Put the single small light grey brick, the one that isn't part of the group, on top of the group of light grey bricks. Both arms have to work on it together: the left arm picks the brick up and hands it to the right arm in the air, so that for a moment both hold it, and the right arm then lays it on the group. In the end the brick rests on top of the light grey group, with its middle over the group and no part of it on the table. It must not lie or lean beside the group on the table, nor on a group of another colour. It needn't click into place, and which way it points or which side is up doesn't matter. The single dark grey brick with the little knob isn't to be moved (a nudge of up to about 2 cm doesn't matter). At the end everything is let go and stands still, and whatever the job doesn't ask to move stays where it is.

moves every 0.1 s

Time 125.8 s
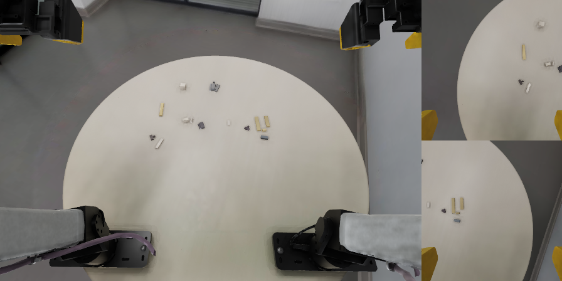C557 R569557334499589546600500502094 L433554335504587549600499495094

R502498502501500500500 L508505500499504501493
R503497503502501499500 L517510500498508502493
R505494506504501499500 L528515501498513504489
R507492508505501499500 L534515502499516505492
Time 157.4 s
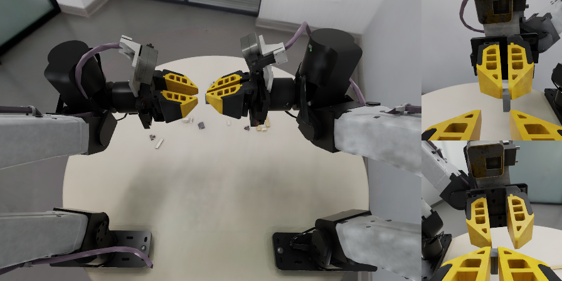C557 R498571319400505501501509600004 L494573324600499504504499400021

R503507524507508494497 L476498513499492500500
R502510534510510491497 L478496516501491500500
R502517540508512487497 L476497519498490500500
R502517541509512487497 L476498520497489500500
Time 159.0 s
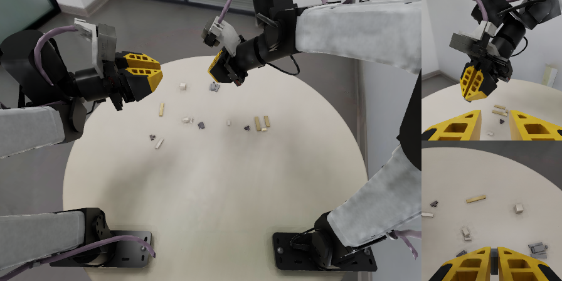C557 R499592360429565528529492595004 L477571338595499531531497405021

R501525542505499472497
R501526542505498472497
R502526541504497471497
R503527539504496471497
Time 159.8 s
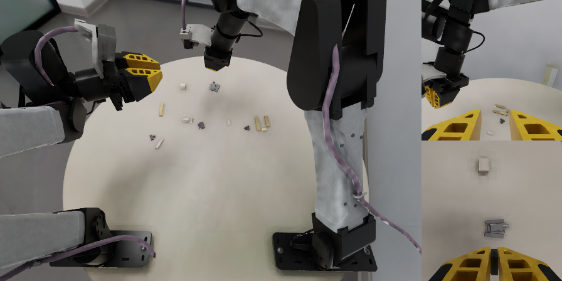C557 R499607382473594522515481597004 L477571338595499532532497405021

R503522519502494483497
R503521513501494484497
R501522513501494485497
R500523509499494487497
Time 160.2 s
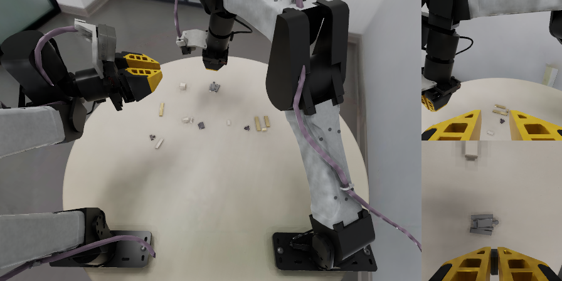C557 R500612386486597521507479598004 L477571338595499532532497405021

R500519506499495490497
R501517505500496494497
R501516503499497496497
R500517501498497496497
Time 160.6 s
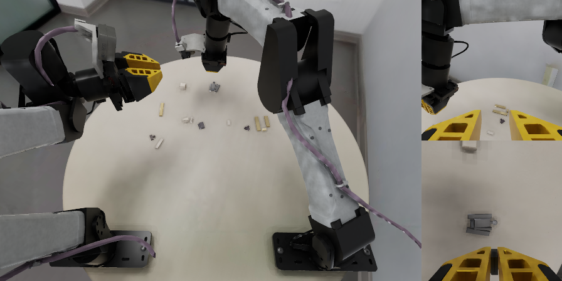C557 R500614387490597521504479598004 L477571338595499532532497405021

R499519501497498497497
R499521500496498497497
R499518500497498497497
R499514500498498498497
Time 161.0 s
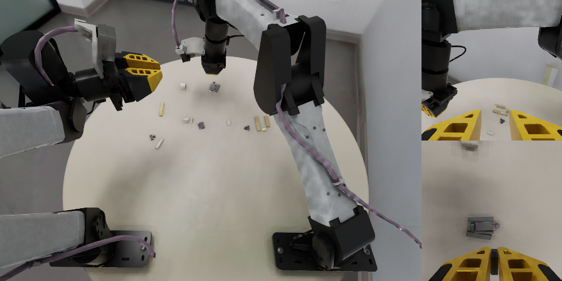C557 R500617387492598518504482598004 L477571338595499532532497405021

R499511499499498498497
R499509499
R499510499
R498510499
R498509499
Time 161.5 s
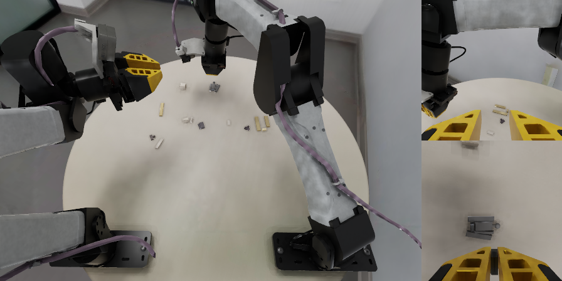C557 R500617387492598518503482598004 L477571338595499532532497405021

R499508499
R499506500
R500502501
hold
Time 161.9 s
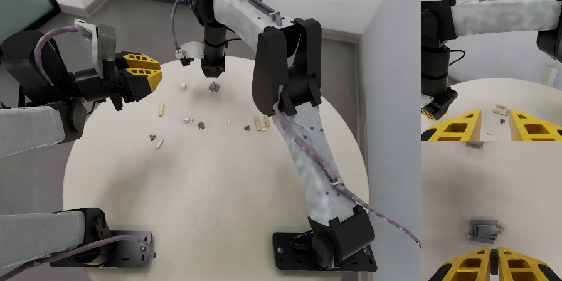C557 R500620386493598517502483599004 L477571338595499532532497405021

hold
hold
R500498501
R500498501
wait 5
R499506501499500500497
R498512501498500499497
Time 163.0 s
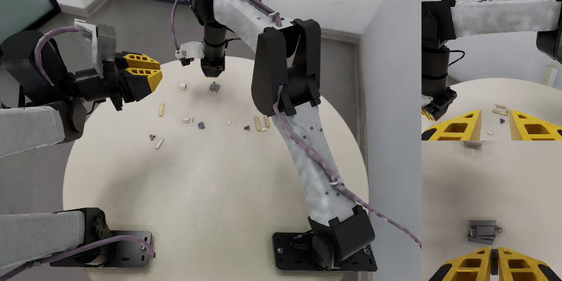C557 R500620387493598518502482598004 L477571338595499532532497405021

R499513500497500499497
R500517496495500498497
R500516495495500498497
R500513497496500499497
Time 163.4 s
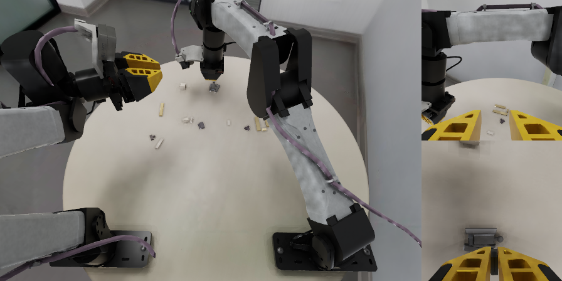C557 R500624388494599515501485599004 L477571338595499532532497405021

R500512496497500499497
R500511496
R501512496
R502514493496500498497
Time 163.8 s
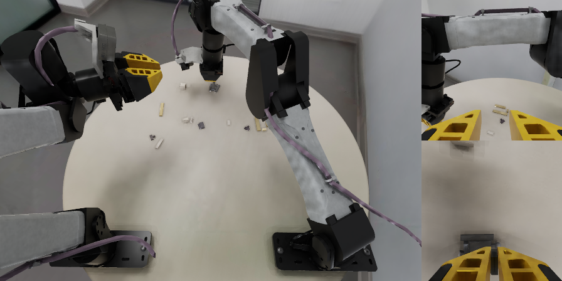C557 R499626389494598516501484599004 L477571338595499532532497405021

R503513492496500498497
R503512492496500498497
R503513492496500498497
R503510492496500498497
